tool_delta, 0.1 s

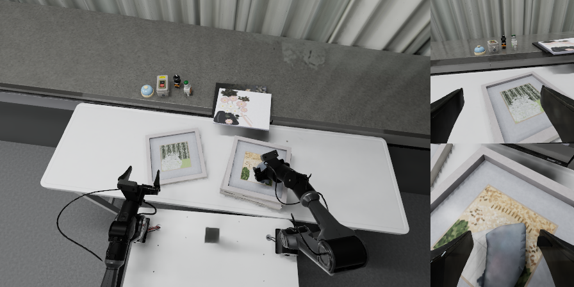R 224 891 362, -25 76 60, 93 1 37, 77. L -249 834 312, 12 15 98, 99 7 -14, 100. Camera 1001, 2 89 46, 100 -2 0

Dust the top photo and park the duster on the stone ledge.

R495501504499499500479
